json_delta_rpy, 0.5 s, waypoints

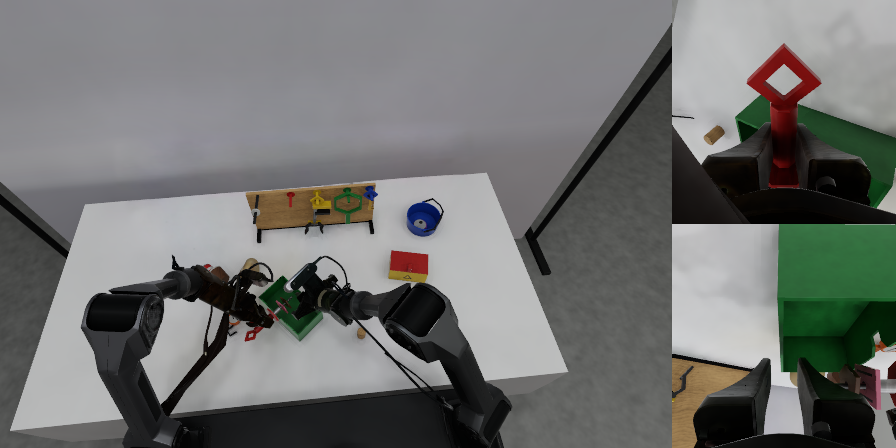R 348 42 79, 51 47 -72, -68 73 0, 21. L 277 138 84, -14 -55 -82, 64 58 -50, 16. Camera -89 -33 1042, 56 -3 -83, -8 -100 -2

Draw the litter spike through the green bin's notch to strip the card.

{"right": {"position": {"x": 1.2, "y": 1.8, "z": 0.8}, "rotation": {"roll": 0.4, "pitch": -0.4, "yaw": 0.2}, "grip": 0.22}, "left": {"position": {"x": -2.1, "y": 0.2, "z": -1.2}, "rotation": {"roll": 0.0, "pitch": 0.3, "yaw": 0.0}, "grip": 0.00}}
